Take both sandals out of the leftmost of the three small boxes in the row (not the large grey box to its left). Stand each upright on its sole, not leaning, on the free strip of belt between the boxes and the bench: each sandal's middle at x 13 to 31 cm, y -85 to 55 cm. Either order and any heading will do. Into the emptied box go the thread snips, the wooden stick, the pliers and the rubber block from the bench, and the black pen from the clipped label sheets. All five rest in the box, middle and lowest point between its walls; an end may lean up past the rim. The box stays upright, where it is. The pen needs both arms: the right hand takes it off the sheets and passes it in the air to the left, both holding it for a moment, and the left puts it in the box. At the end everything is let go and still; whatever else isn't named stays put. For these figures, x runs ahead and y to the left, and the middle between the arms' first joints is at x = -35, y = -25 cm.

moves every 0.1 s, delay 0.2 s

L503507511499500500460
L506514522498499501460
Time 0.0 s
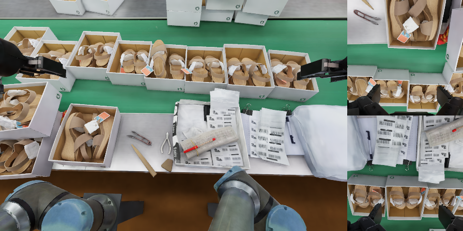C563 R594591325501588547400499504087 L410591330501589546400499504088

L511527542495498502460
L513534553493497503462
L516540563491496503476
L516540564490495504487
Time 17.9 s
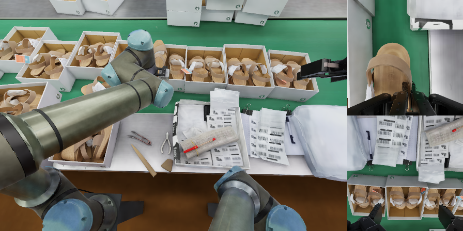C563 R594591325501588547400499504087 L472667363500600504493504400005

L499506499
L499503499
L499502500
L499502500
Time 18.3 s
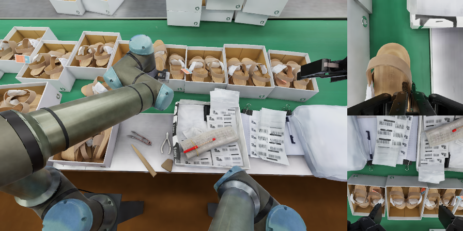C563 R594591325501588547400499504087 L472671363500600504493504400005

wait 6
L500500499500500500522
L500500499500500500522
L500500500500500500522
L500500500500500500512
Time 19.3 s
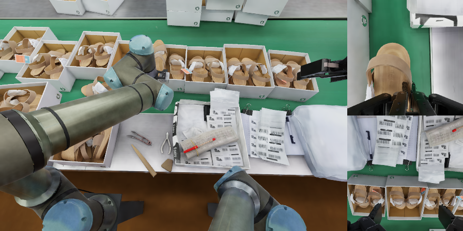C563 R594591325501588547400499504087 L472671363500600504493504400011

hold
hold
L500487499
L500474498
L498455490
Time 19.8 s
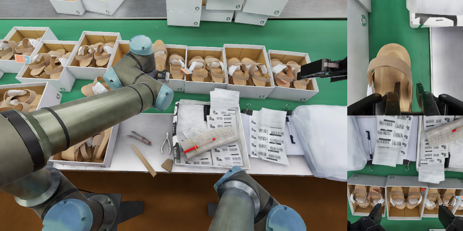C563 R594591325501588547400499504087 L472671363500600504493504400027

L496447483500502500500
L491454468500506500500
L488468460499510500500
L483493444499514500500
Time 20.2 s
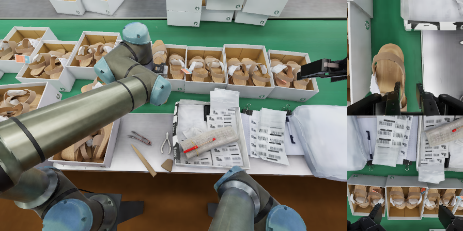C563 R594591325501588547400499504087 L470656358500600503491503400027

L480507436498517500500
L479526432498519500500
L480534436498519500500
L484539446499516500500
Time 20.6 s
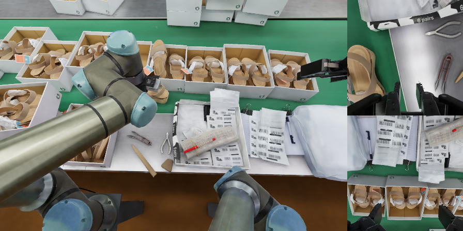C563 R594591325501588547400499504087 L464653338500600502474502404027

L486537454499513500500
L491527469499508500500
L493520478499505500500
L498508491
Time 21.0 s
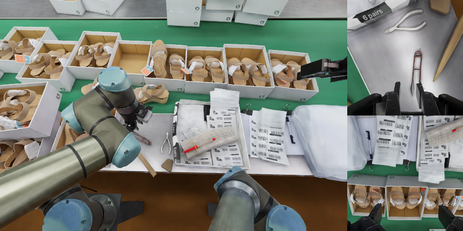C563 R594591325501588547400499504087 L458667319500600500456500410027

L499504496
hold
hold
L501510499500500500521
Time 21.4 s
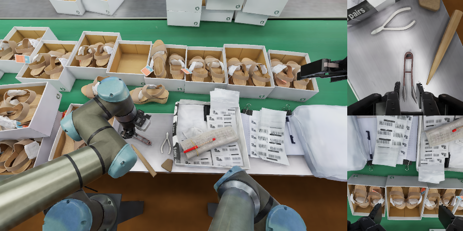C563 R594591325501588547400499504087 L457670316500600499453499412027

L502520498500499500521
L502535496500499500520
L502542497500499500508
L501538497
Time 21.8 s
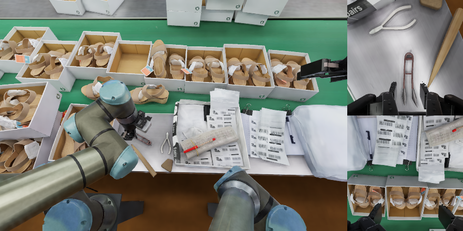C563 R594591325501588547400499504087 L457675315500600500454500411044

L501530499
L501518499
L500514500
L500506499
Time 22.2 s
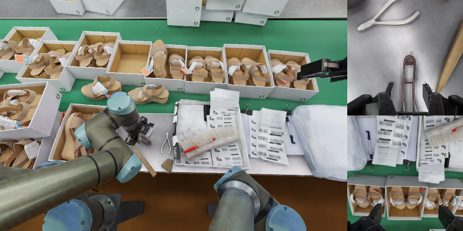C563 R594591325501588547400499504087 L458687315500600500454500411048

L500503500
L500501499
hold
hold
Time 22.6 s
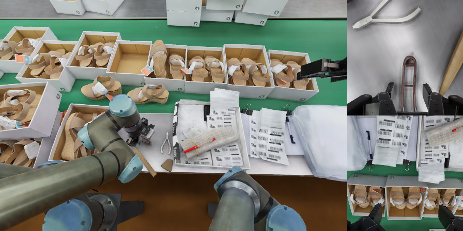C563 R594591325501588547400499504087 L458690314500600499454500411048

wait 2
L500500500500500500460
L500500500500500500460
L500500500500500500460
L500500500500500500468
L500500500500500500472
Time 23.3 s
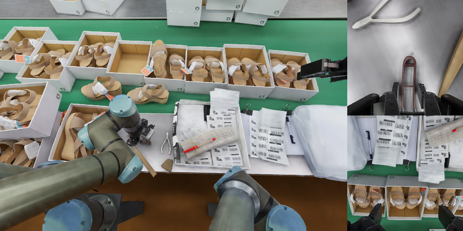C563 R594591325501588547400499504087 L458690314500600499454500411031

L500500500500500500472
L500500500500500500472
hold
L500487501
L500475501
L500457502
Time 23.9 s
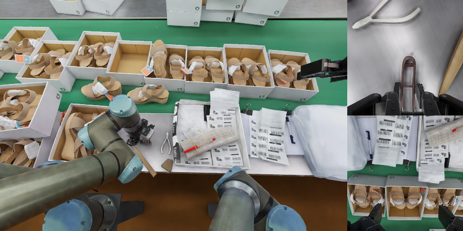C563 R594591325501588547400499504087 L457689314500600499454499411028

L500451503
L501457504
L501469503
L500486501
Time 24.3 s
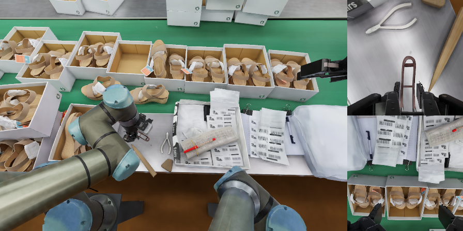C563 R594591325501588547400499504087 L457675315500600499454499411028

L500493501
hold
hold
L500488506
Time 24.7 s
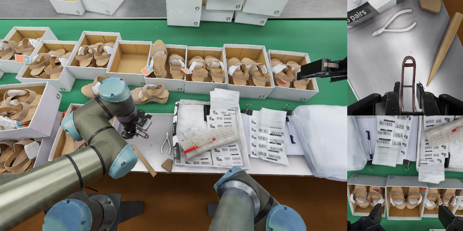C563 R594591325501588547400499504087 L458670315500600499454499411028

L501476512
L499458527500502501490
L497449538500503501490
L492453555499507502490
L488464563498509502490
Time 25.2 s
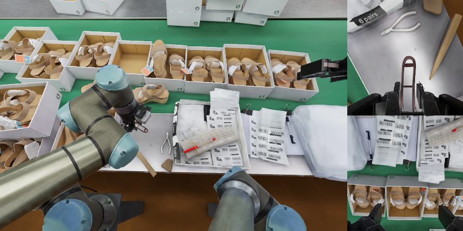C563 R594591325501588547400499504087 L457660321499600499453499412028

L483482572498512502490
L481491574498512502490
L480500575498513503490
L480500575497514503490
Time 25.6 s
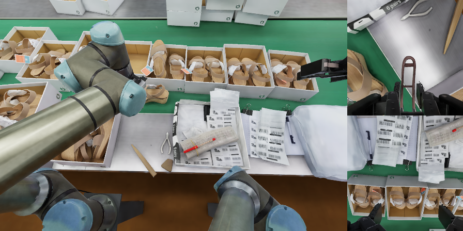C563 R594591325501588547400499504087 L453648345497600498443496418028

L480501574497515503490
L479501575497515503490
L480502575497515503490
L479502575497515503490
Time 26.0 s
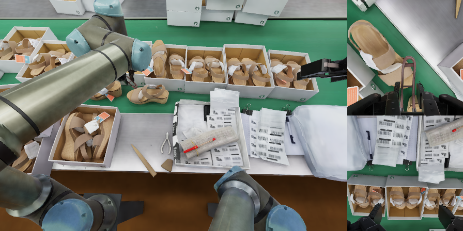C563 R594591325501588547400499504087 L445648372493600495429492430028

L480501575497514503490
L479501575498514503490
L480501575498513502490
L480502575498512502490
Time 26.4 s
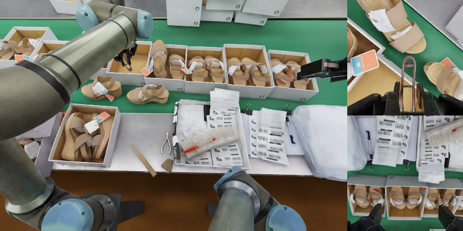C563 R594591325501588547400499504087 L437648404488599493417486446028

L481512571498510502490
L481522567498509502490
L485544549499506501490
L488558535499503501490
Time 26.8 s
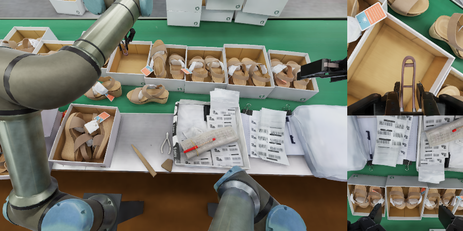C563 R594591325501588547400499504087 L431650427485599493411483458028

L493569514
L496569506
L498558499
L498547499
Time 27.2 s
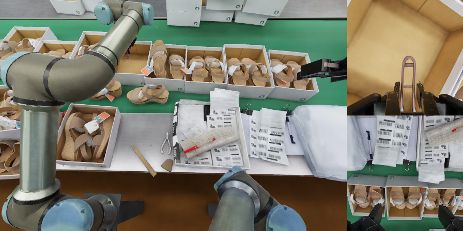C563 R594591325501588547400499504087 L427671439483598493410482461028

L499529499
L499520499
L500509500
L500505499
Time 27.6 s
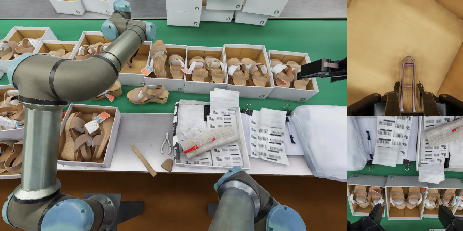C563 R594591325501588547400499504087 L426686439483598493410482461028

hold
hold
hold
hold
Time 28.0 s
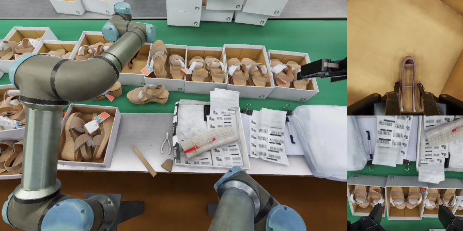C563 R594591325501588547400499504087 L426688439483598493410482461028

L500500500500500500514
L500500500500500500511
L500500500500500500511
L500500500500500500506
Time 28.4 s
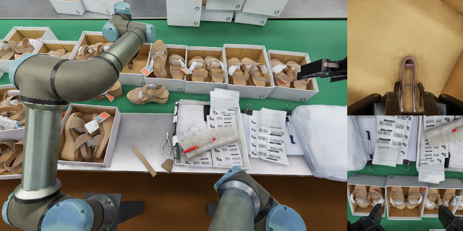C563 R594591325501588547400499504087 L426688438483598493410482461031

hold
hold
hold
L500486500
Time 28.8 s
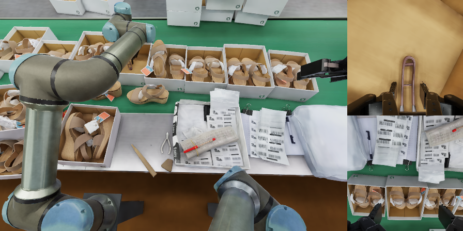C563 R594591325501588547400499504087 L426688438483598493410482461039

L500473500
L500447501
L500432501
L502424492501499499500
L504427483
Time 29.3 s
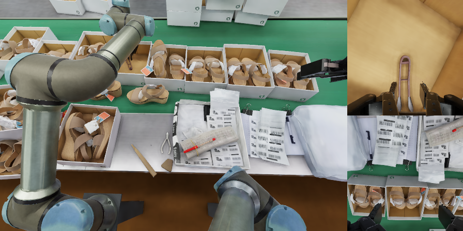C563 R594591325501588547400499504087 L426677438483598492410481461039

L510444462501497498500
L514459447501497499500
L518481430501496498500
L519490426502497498500
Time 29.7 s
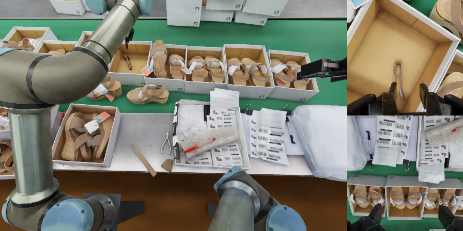C563 R594591325501588547400499504087 L428653430485599493410483459039

L520499422501496498500
L520499423502496498500
L520500423501495498500
L520500422502495497500
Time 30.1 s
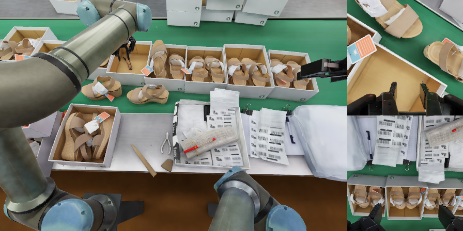C563 R594591325501588547400499504087 L435650403487599494412486455039

L520500422501495497500
L520500422502495497500
L520500423501495498500
L520500422502495498500
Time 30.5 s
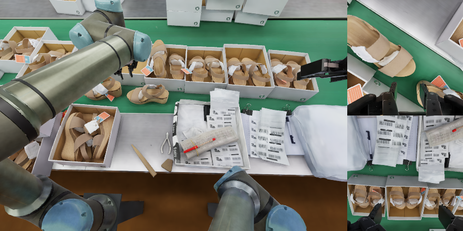C563 R594591325501588547400499504087 L442650374491599495415489449039

L520501423501495497500
L520501422502495497500
L520505423501496497500
L519508423502496498500
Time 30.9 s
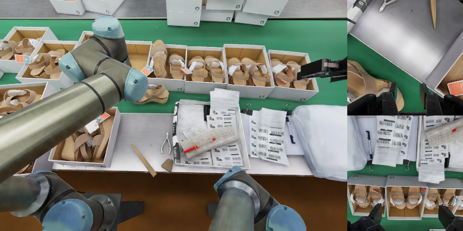C563 R594591325501588547400499504087 L450650346494600497418493443039

L519516425501496498500
L519520426501496498500
L518528428501496498500
L517532429501496498500
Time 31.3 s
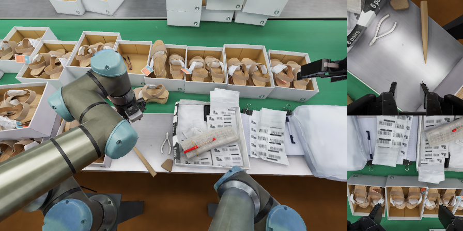C563 R594591325501588547400499504087 L457654318497600498421496439039

L516532437501497499500
L514528444501498499500
L510520461
L506515472
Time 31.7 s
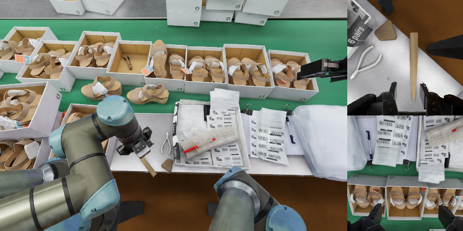C563 R594591325501588547400499504087 L463665293499600499424499436039

L503507488
L501503495
L500500500
hold
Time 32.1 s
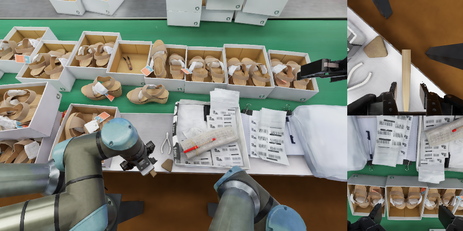C563 R594591325501588547400499504087 L466670284499600500424499435039

L500510500500499500508
L499520501500499500508
L498536501500499500508
L498542501
L498539501
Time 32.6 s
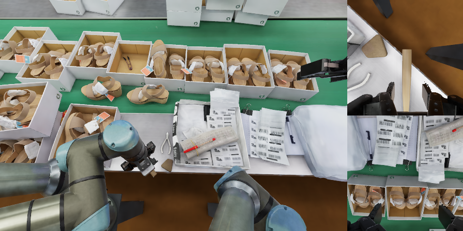C563 R594591325501588547400499504087 L466674284500600500424500434047

L499530501
L499519500
L499514500
L500507500
